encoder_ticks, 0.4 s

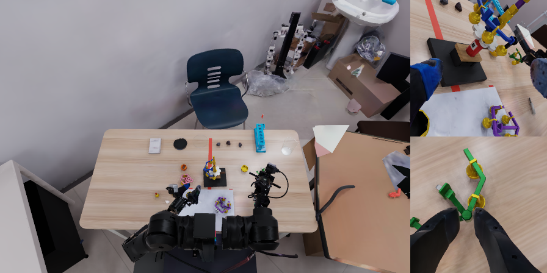R joints 12 12 2 58 20 -18 -19, 370 -296 52, 67 -34 -66, -47 -88 -1, 9. L joints 10 -38 38 81 -62 -22 -25, 271 87 136, 82 -56 -13, -36 -67 65, 79. Camera -139 9 1249, 53 2 -85, 1 -100 -2
2181,2182,2072,2708,2275,1844,1828,9,2159,1621,2484,2974,1344,1802,1769,79

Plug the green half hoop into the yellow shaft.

2150,2201,2065,2820,2259,1810,1751,0,2094,1704,2486,2987,1316,1881,1828,80
